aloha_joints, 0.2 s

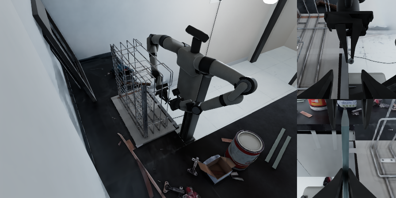R joints -29 77 -86 -132 12 -15 -19, 173 6 125, 0 93 -37, 100 0 -1, 7. L joints -41 97 -89 -138 17 -20 -29, 179 65 172, -1 -88 -48, -100 1 -1, 39. Camera 730 748 1033, -34 -63 -70, -88 47 0
[-0.715, 1.690, -1.552, -2.407, 0.288, -0.357, -0.507, 0.44, -0.510, 1.346, -1.504, -2.296, 0.204, -0.266, -0.326, 0.08]

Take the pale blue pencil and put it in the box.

[-0.685, 1.619, -1.560, -2.419, 0.260, -0.297, -0.452, 0.45, -0.510, 1.346, -1.504, -2.296, 0.204, -0.266, -0.326, 0.00]
